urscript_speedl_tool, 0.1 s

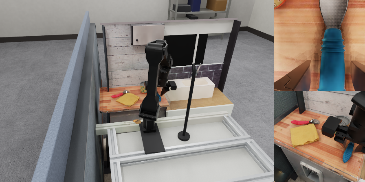R 129 658 1024, -12 98 15, 98 10 15, 34. Camera 677, 0 52 85, 100 0 0

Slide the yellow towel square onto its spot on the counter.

speedl(in_tool([0.000, 0.000, 0.000, 0.00, 0.00, 0.00]), a=5)
rq_move(152)
